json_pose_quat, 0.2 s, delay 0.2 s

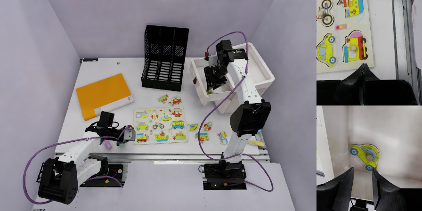R 372 -245 211, 26 19 -95, 28 -95 -12, 30. L 153 156 54, 5 -82 -57, -99 2 -12, 0. Camera -169 9 957, 51 2 -86, 0 -100 -2
{"right": {"position": [0.372, -0.245, 0.211], "rotation": [0.080, -0.978, -0.130, -0.144], "gripper": 0.030}, "left": {"position": [0.153, 0.156, 0.054], "rotation": [0.292, 0.601, -0.650, 0.361], "gripper": 0.000}}

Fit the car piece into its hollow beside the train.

{"right": {"position": [0.377, -0.251, 0.214], "rotation": [0.078, -0.972, -0.124, -0.185], "gripper": 0.029}}
